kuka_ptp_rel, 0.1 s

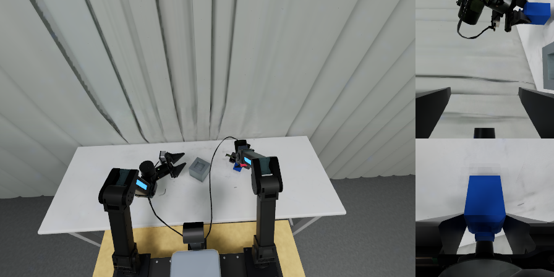R joints 3 124 78 -18 8 27, 486 -254 67, 43 -12 -89, 43 90 9, 46. L joints -7 120 44 75 51 -90, 426 59 209, 53 -85 -1, -2 0 -100, 84. Camera -97 -37 1002, 64 -3 -77, -5 -100 0

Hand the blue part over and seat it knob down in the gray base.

R: PTP_REL {A1 -0.75, A2 -1.51, A3 0.00, A4 -0.85, A5 -4.29, A6 0.37}
R: GRIP(32.5)
